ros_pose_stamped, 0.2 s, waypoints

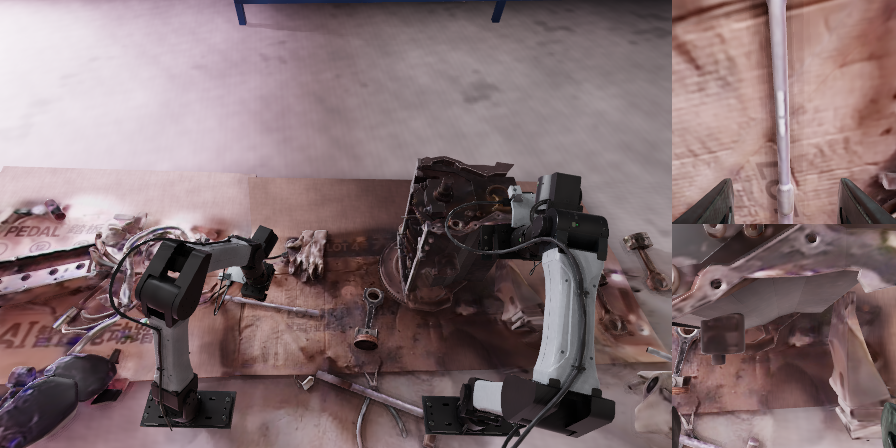R 280 -373 467, 45 1 -89, 1 -100 0, 98. L 324 206 125, 1 1 -100, 98 -18 1, 51. Camera -131 -46 1134, 57 3 -82, 3 -100 -2
right_pose: {position: {x: 0.2800, y: -0.3729, z: 0.4668}, orientation: {x: -0.973, y: -0.005, z: -0.231, w: 0.002}}
right_gripper: {position: 0.0982}
left_pose: {position: {x: 0.3243, y: 0.2065, z: 0.1247}, orientation: {x: 0.768, y: 0.641, z: 0.006, w: 0.001}}
left_gripper: {position: 0.0506}

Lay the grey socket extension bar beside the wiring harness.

left_pose: {position: {x: 0.3189, y: 0.2033, z: 0.1189}, orientation: {x: 0.758, y: 0.652, z: -0.006, w: -0.003}}
left_gripper: {position: 0.0503}
